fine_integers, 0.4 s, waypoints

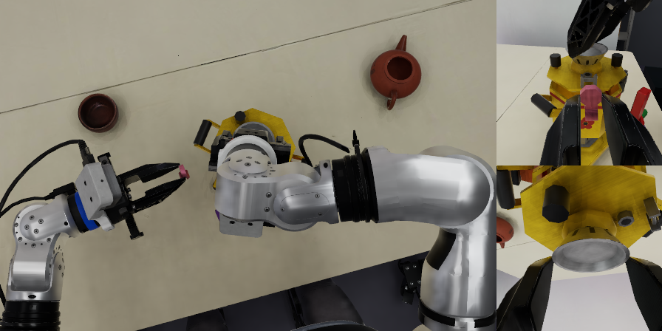R 302 -10 201, 47 -17 -87, 33 94 -1, 55. L 285 95 189, 18 -98 -6, -98 -18 3, 15. Camera 139 34 833, 21 -5 -98, -22 -97 0
30226,-1013,20144,4356,25917,-1320,5536,28489,9544,18905,14018,-11339,12885,1538

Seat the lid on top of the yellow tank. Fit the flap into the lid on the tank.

30315,-901,20530,4435,25867,-1117,1501,28526,9112,19983,13525,-11132,13294,0
